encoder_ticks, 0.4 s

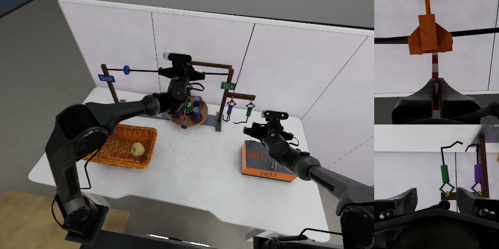R joints 14 82 -36 44 -16 -37, 391 -252 204, 87 3 -50, -3 100 1, 58. L joints -40 109 -85 -73 -43 63, 517 76 351, 100 4 -7, -4 100 0, 5. Camera -95 -26 758, 62 8 -78, 17 -98 3
2208,2975,1640,2547,1870,1626,58,1596,3290,1086,1222,1553,2769,5

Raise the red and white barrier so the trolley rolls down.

2208,2975,1640,2547,1870,1626,58,1604,3303,1042,1187,1579,2817,4
